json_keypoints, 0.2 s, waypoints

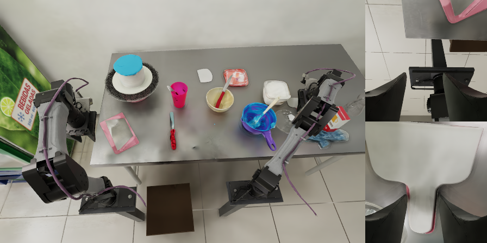R 399 -663 16, 31 -1 -95, -3 -100 0, 43. L 201 371 180, 13 0 -99, 2 -100 0, 50. Camera -169 12 890, 51 -3 -86, -6 -100 0
{"right": {"points": [362.1, -662.2, 130.5, 399.8, -632.0, 16.2, 397.7, -694.8, 16.2]}, "left": {"points": [185.8, 371.4, 298.7, 201.7, 336.2, 179.8, 200.6, 406.5, 179.6]}}

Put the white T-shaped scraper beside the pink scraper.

{"right": {"points": [361.6, -660.5, 145.5, 397.9, -654.8, 30.9, 397.0, -674.8, 31.4]}, "left": {"points": [185.6, 370.8, 298.1, 202.1, 336.3, 179.1, 200.6, 406.2, 179.2]}}
